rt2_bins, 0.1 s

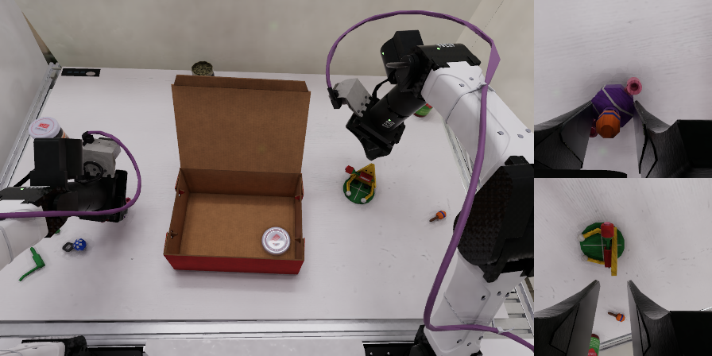R 406 -247 134, 16 24 -96, 87 -49 2, 30. L 307 302 52, 55 -7 -83, -14 -99 -1, 42. Camera -1 5 702, 51 -4 -86, -2 -100 4

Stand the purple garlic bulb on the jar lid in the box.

0 128 128 128 128 128 128 169 128 128 128 128 128 128 255
